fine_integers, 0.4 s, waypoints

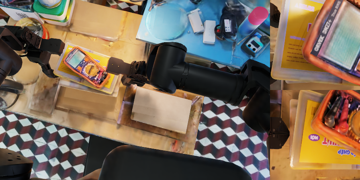R 344 113 73, 2 36 -93, 100 -5 0, 0. L 363 395 70, -2 -20 -98, -100 4 1, 75. Camera 153 40 921, 18 3 -98, 16 -99 0
34359,11321,7322,-20714,-19725,-3875,0,36330,39526,6954,20679,-21481,1930,7535

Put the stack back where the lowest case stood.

36640,12799,8588,-20296,-19658,-4281,0,38827,37128,6678,20262,-21457,2423,7472
